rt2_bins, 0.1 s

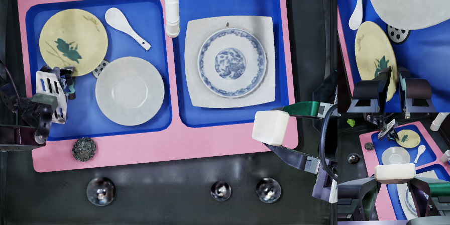R -29 -156 361, 18 74 -64, 97 -24 0, 36. L 93 228 29, 69 -16 -71, -70 7 -71, 6. Camera -2 0 859, -1 -1 -100, 0 -100 1

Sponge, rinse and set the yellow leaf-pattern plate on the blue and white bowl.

0 128 128 128 128 128 128 255 128 128 128 127 128 128 255
